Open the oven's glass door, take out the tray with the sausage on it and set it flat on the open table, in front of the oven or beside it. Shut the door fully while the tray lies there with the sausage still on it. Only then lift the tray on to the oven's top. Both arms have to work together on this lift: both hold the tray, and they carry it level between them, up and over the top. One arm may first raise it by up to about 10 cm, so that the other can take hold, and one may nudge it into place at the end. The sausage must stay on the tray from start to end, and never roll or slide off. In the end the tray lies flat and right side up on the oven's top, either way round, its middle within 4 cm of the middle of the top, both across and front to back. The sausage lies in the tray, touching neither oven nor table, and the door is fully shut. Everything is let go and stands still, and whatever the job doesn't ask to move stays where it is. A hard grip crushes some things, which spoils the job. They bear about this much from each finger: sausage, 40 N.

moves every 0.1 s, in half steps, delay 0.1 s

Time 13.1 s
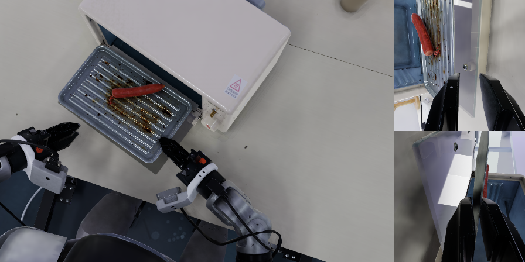C579 R481691282429518568487402513007e523691209 L444693288566557549465581453019e401663225

R489482455507498502494 L470542522494502502490
R516482453507494502494 L479542528494500502493
R537482451506490504494 L484542530494500502489
R541478450507490508494 L485542527494498502493
R551478448507492508494 L489528515494500502500
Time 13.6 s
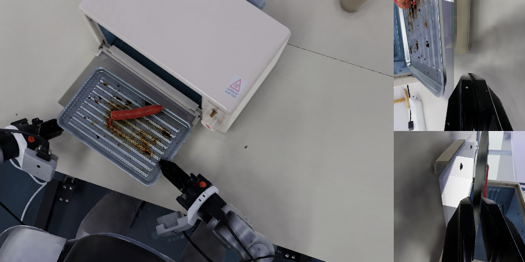C579 R482691273428520567485402513007e524689200 L439701293566559547463580452000e401665231

R562480448505494509494 L491516504
R576480443505496509494 L496504500
R590480438505498509494
R599484430505504507494 L499496503
R602482424507510506494 L499496503
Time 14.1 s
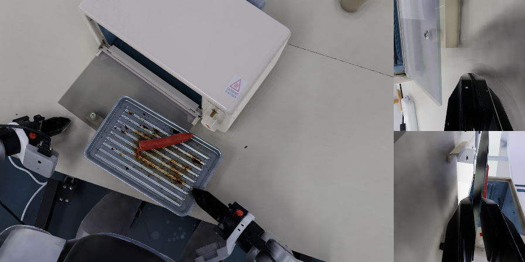C579 R499690259425518563486402512007e533679188 L438705294566561545462578450000e402667234

R593484408507520502494 L499496503
R588490395506528500494 L499496503
R576490391506530498494
R570492393503528497494e457434437
R575496411500526496494e485426455
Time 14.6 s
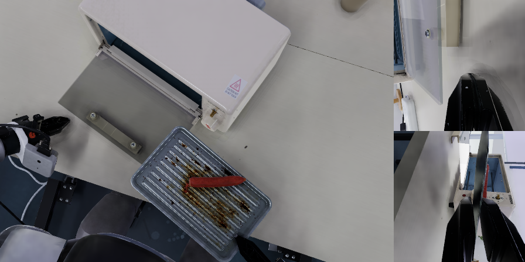C579 R517688238436513576492401510007e527669174 L437704295566561545463578450000e402666234

R583496432500526496494
R589494487505530496494
R588496524501534497494
R583496554502532499494
R579498561501530502494e537516529
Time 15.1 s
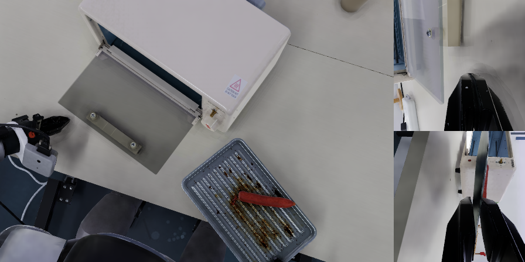C579 R533689233453515587491401512007e528663171 L437704295566560545463578450000e402666234

R579502561501522502494e550508534
R581504559499518503494
R581508559499514503494
R575510557499510503494
R568516553496506501494
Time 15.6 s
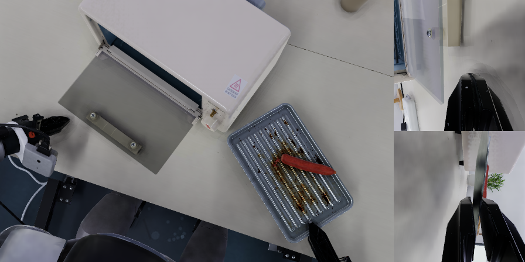C579 R549690248463515592493401513007e538667181 L437704295566560545463578450000e402666234

R563524546494504500494
R544532526485502495494
R529534508477502490494
R513534495471502486494
R510526498472502483494
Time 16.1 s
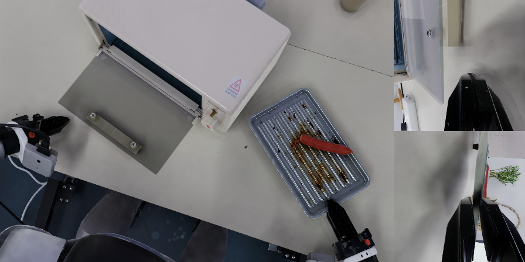C579 R558697256465526590489403524007e546668192 L437704295566560545463578450000e402666234

R509516501476502482505
R509520496470502477500
R512528491460502475514
R510524492458502473500
R513508491469502480500
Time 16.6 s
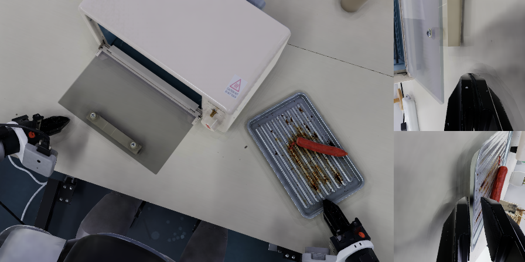C579 R558704255469552580477415546016e546667191 L437704295566560545463578450000e402666234

R518504485474502482495
R525502469482502488500
R530500461488502492500
R542494469496508491500
R553490482501514487500
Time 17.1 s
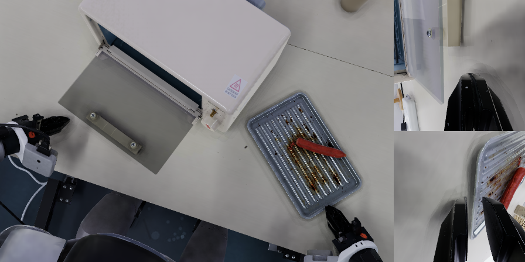C579 R560705251474565571469425558015e547664190 L437704295566560545463578450000e402666234

R561488496507520484500
R564484505511522485500
R564484512513522484500
R564482512515522483500
R548486507510516487500
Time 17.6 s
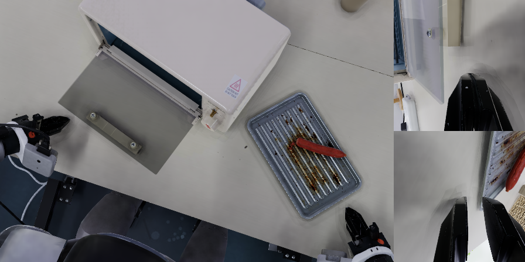C579 R570704251488564576470425558015e547663190 L437704295566560545463578450000e402666234

R530488501505510492500
R516488498502504495500e503488497
R512490498
R508490499
R507488502
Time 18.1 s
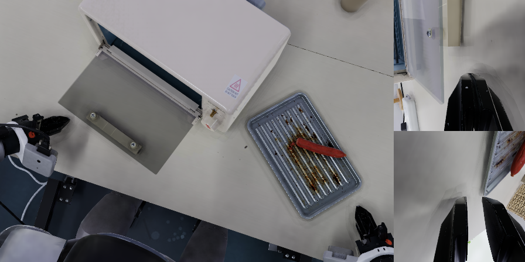C579 R574704252494563578470425558015e547663190 L437704295566560545463578450000e402666234

R509490501
R506492500
R504496499
hold
hold
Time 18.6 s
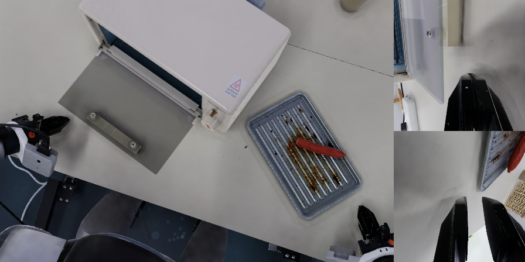C579 R575703252495562579470424557015e547663190 L437704295566560545463578450000e402666234

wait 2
L509500512
L518500523
L522502528
L521506526
L513506516
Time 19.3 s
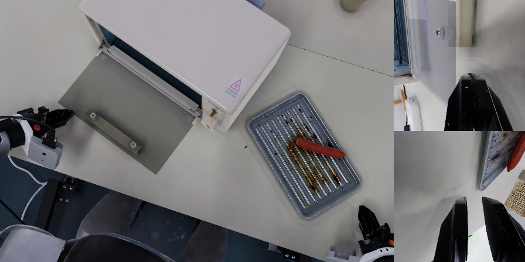C579 R575702252495561579470424557015e547663190 L440704299566560545463578450000e402667237

L507502508
L504478505503498497500
L504460505505498496500
L505442509513500491500
L509432512520500486500
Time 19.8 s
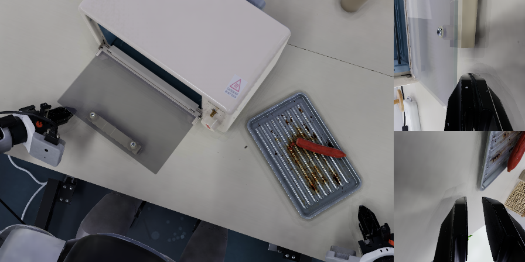C579 R575702252495562579470424558015e547663190 L441703299565561545463577449000e402667238

L513422516530500478500
L515414518535500474500
L521408526537502473500
L526406533535502474500
L534410545528502478500
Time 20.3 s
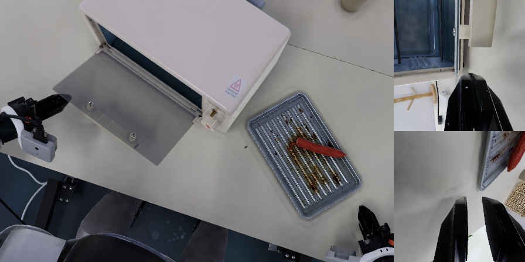C579 R575702252495562579470424558015e547663190 L443687303573541555475591466000e402667237

L539414551521500483500
L543432556513498491500
L545448556506498493500
L540480542497502499500
L532504528494504502500
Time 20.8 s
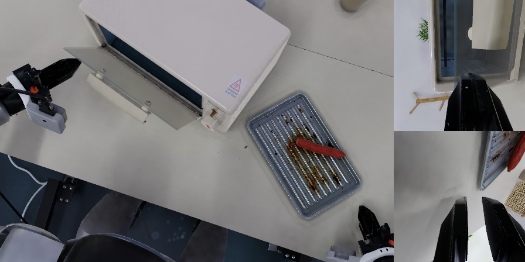C579 R575702252495562579470424558015e547663190 L452671314576526559484596479000e403667245

L521544494488510509500
L519566465488514513500
L544558436486522520514
L575538422486526520507
L598516415485528521505
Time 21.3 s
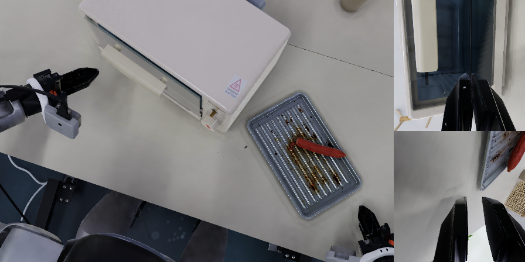C579 R575702252495562579470424558015e547663190 L459680309579537549474593473005e404667248

L604510413482526520500
L605508412482526520500
L603510411482526520500
L602516409480526521506
L600518408480526521506
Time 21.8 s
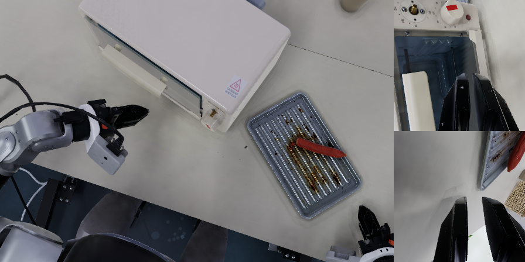C579 R575702252495562579470424558015e547663190 L481681291580553527455584470007e408668254

L598524411479526523506
L597528411480526525500
L593534425485518521500
L587538441491510516500
L581542465500498506500
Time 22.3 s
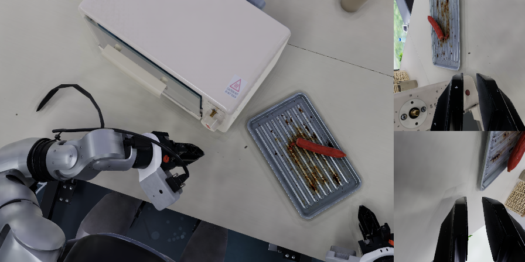C579 R575702252495562579470424558015e547663190 L503684272576565503439573469013e427674269

L581542482508488499500
L583542494512484493500
L584538500518484491500
L574542514516490492500
L565544524515494494500
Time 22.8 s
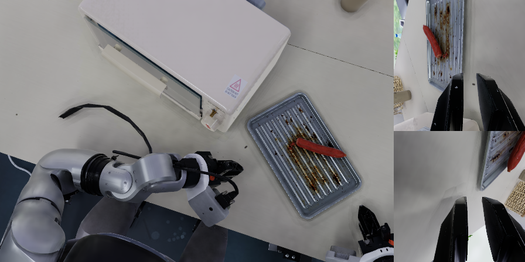C579 R575702252495562579470424558015e547663190 L520694268576564510442574465013e443681268

L551544532509498496500
L543538528507502497500
L526520518506502498500
L517500506505504496500
L515486499504504494500
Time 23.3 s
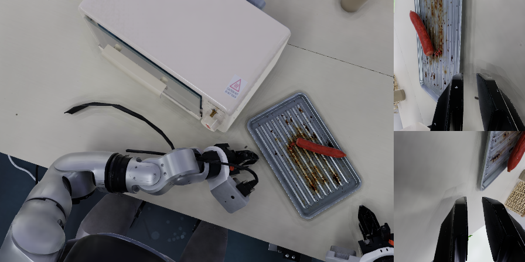C579 R575702252495562579470424558015e547663190 L527704275575564516443575466013e448682267

L514484497504504494500
L512484498505504496500
L511484496507504495500
L509488496505504496500
L505492496
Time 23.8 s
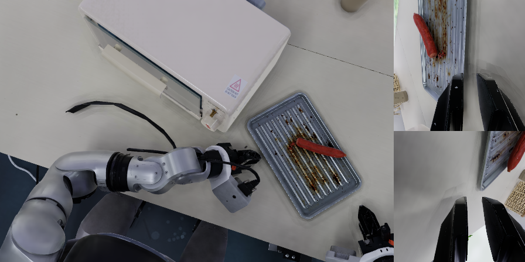C579 R575702252495562579470424558015e547663190 L528703275576563515444576467013e448682267

L504494499
hold
hold
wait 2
R492506514501496504500 L510508503
R484514525500492506500 L517516506
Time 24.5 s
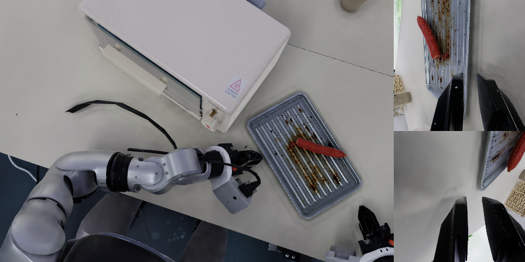C579 R575702252495561579470424557015e548663190 L529702275577561515445577468013e449681267

R486514520500494504500 L514518508501502502500
R484518515498494505500 L509516507
R485516517498494505500 L508510505
R486514520498494505500 L508510505
R487514516498496505500 L508508505
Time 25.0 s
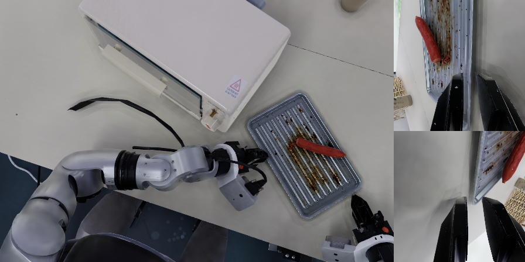C579 R572704257489561579469423555015e549664193 L532704276578561515444578470013e451681267

R488512513 L509506507
R491508510 L507504506
R491506510 L507502506
R490506513 L509500507
R489506511 L509500507
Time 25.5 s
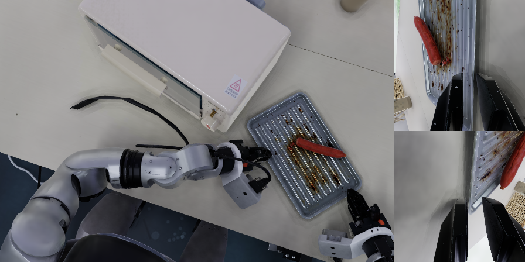C579 R571705260488561578469422555015e549665195 L534705277577562515444577471013e453680267

R491508505498500501486 L504504505496498500486
R492508501498498501486 L499504503496500500486
R493502503 L500500500497500499494
R494502502 L499500498497500499494
R494502502 L499500498497500499494
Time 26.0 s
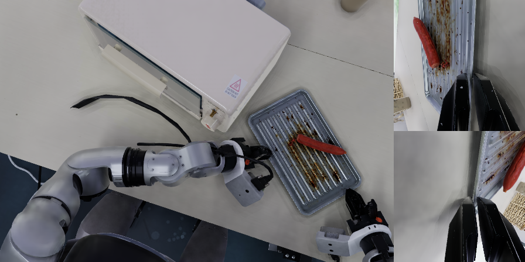C579 R570706261488562578469423556005e549666196 L535706278577562515444577470007e453680268

R496500501
hold
hold
hold
hold
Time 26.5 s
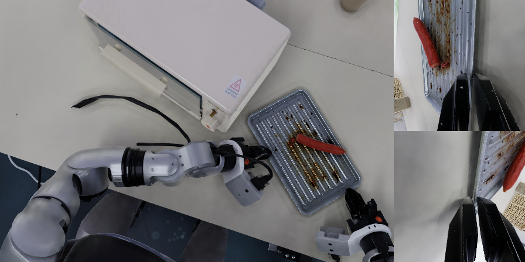C579 R570706261488561578469423556005e549666196 L535706278577562515444577469007e453680268

hold
R498486501 L502486499
R500472500 L500472500
R506444504 L505444502
R514420508 L509420507
R516398509 L514400509502498499494
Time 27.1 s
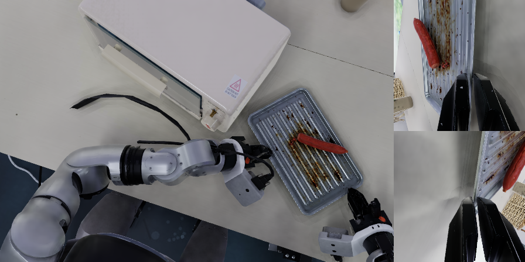C579 R570701261487562577469423556005e550663196 L535700278577562514444576469007e454678269

R519388510 L516388509
R520380512503500501496 L517382511501496497494
R520380512 L517382511
R519382510 L516384509499496498494
R518384508501500504496 L514386509
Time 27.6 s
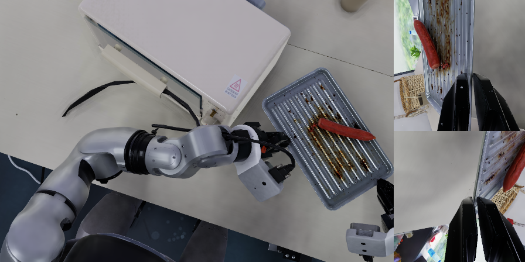C579 R574677263487562577467424556005e554650199 L538676279577561515445578470006e462668274

R518386508 L514386509498496501494
R517392504500500506496 L514390508
R494422517499498509496 L489414517495494504494
R470442533497494510496 L464434529495490504494
R440478551497490508496 L436470540495488504494e451470530
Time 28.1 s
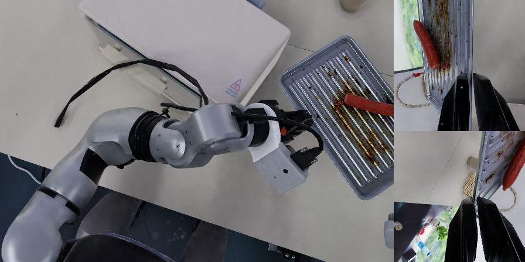C579 R577652268486561578465423554005e556638210 L540652282578560518447578468006e468653278

R426490565500488504496 L421486550498486501494e429482534
R418504570501488502496 L412500551498484501494
R420502571499488498496 L416502550497484499494
R419500572502488499496 L415500552499484498494
R419498574503488501496 L416498554501484497494e413496508
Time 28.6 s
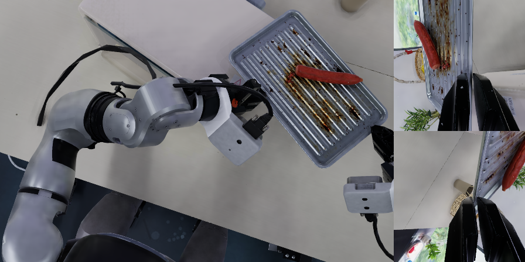C579 R560652281476562575462424552005e556638212 L522651292574563524448576462006e454651283

R419496572504488500496 L416494554501486497494e411490502
R419494572504488499496 L415496552501486497494
R422498569502490499496 L419500551499486496494
R420496571502488499496 L415496552500486496494
R419496572504488500496 L416494554501486497494e425492478
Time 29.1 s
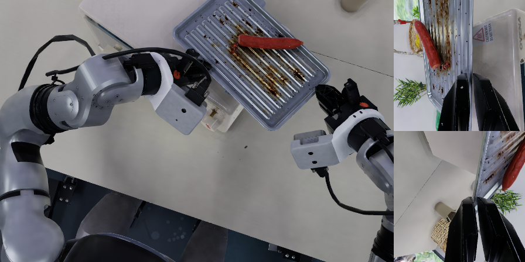C579 R542654297468563571456424548005e555642224 L503653304571563532452576456006e435652283

R419494572504488500496 L416492554503486497494e428486474
R420496571504488500496 L418492553501486497494
R420496571502490499496 L420494554500486496494
R434500562504492499496 L433498547500490496494
R445504551504492500496 L444502539502492495494
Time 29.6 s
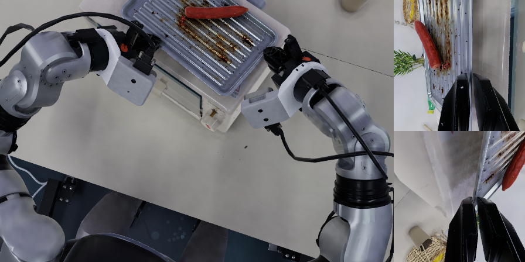C579 R524656312462563568452424543005e549645239 L484655314566564539456576451006e422652277

R468512529504494500496 L468510523502494495494
R485518517 L484518513502496495494
R494516507 L495516508
R494514507 L495514508
R493506503 L495508508
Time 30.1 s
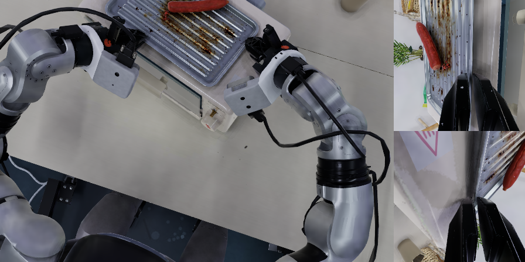C579 R519660317459562568451423541005e546646244 L479659318567562541459577451006e418654274

R493504503 L494504507
R492502501498500501514 L494500507501498502514
R490500502497500499511 L496500506501498502510
R502498495497500499508 L487496499500496500507
R514502486 L476496492499494503500
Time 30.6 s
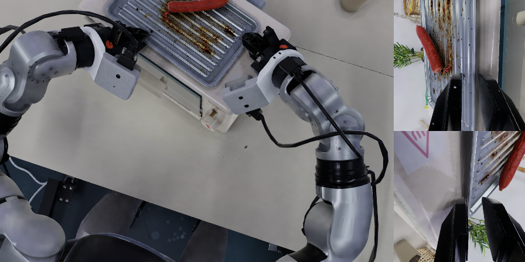C579 R518660317459559569452422539014e546647244 L480660317569561541459578452015e417655273

R526488477501500502506 L466484483502494499505
R534476476502502506506 L464472480503494497505
R536464476505502509518 L465458477508494493517
R530456478509502512515 L468450478511494489515
R529452480509502512526 L469454482512494491527
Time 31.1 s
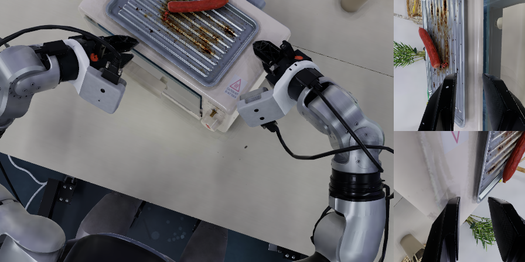C579 R524658312457559568452421538030e549646240 L475656312569558542461580454029e412654269

R523452482509502512519 L471456486510494492520e475490475
R521456483509502512528 L471460486510494492529
R526456484511502511519 L471464486508494493519
R518470491507502508511 L478472493506494493511
R508478499505502507500 L484484504503494497500
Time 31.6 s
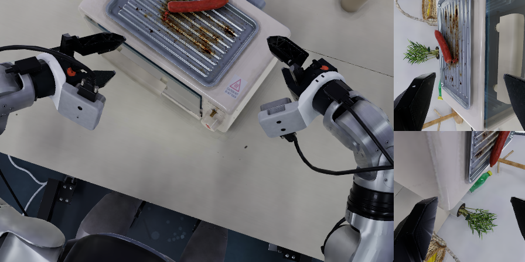C579 R529651308454553571457416534069e552645235 L471649306572551546465585460068e408654264

R503486503 L488494509
R503486503 L489500511498494501500
R503488503 L489500511496494501500
R505488502 L489502511496494501500
R503490503 L490502508
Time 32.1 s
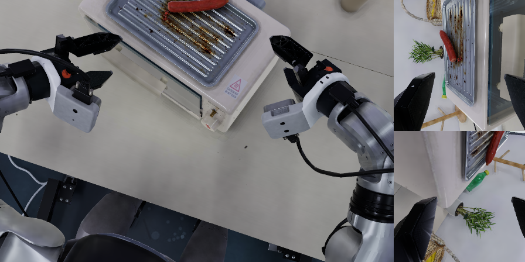C579 R529650307453551572459415533070e552645235 L470648306573550547466586461069e408654264

R503494501 L495500504
R503496501 L497500503
R500496500
hold
hold
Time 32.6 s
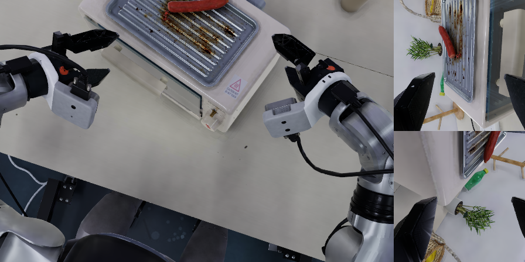C579 R529649308453550572460415533070e552645235 L469648307572551548467585460069e407654264

hold
hold
hold
hold
hold
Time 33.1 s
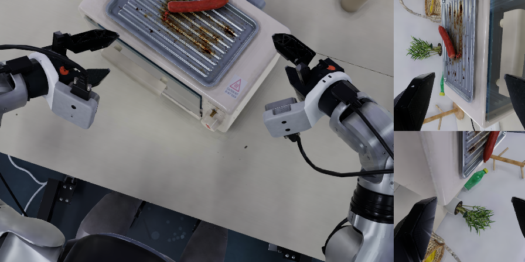C579 R530649308453550572460415533070e552645235 L469648307572551548467585460069e408654264

hold
hold
hold
hold
hold
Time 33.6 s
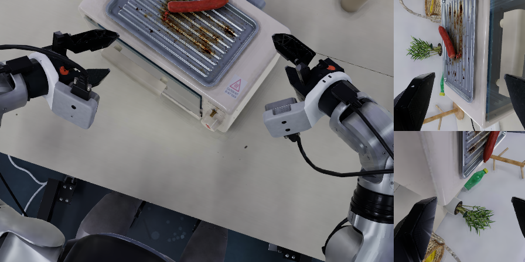C579 R529649308453550572460415533070e552645235 L469648307572551548467585460069e408654264

hold
hold
